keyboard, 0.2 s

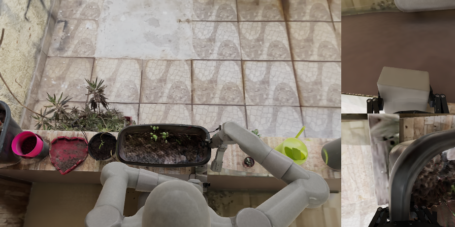R 186 1229 308, -25 97 0, -97 -24 4, 22. L 167 1375 145, 23 95 21, -97 22 9, 64. Camera 1398, 1 93 37, 100 -1 0

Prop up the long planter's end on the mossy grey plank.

R> d1 f1 x22 L> a7 f1 w1 q1 x11
